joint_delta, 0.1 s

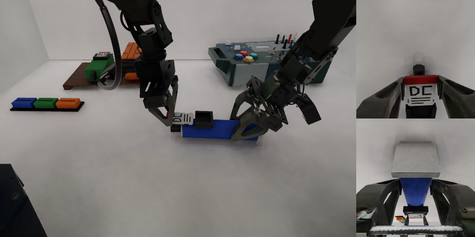R joints 21 20 51 80 25 40, 250 -94 25, 4 49 -87, -100 9 0, 43. L joints -38 18 35 -16 31 -110, 262 49 58, 0 -17 -99, 100 -8 2, 39. Camera -111 29 324, 80 1 -60, 0 -100 -1

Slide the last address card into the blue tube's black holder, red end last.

R500500500500500500489 L496500498505501494490
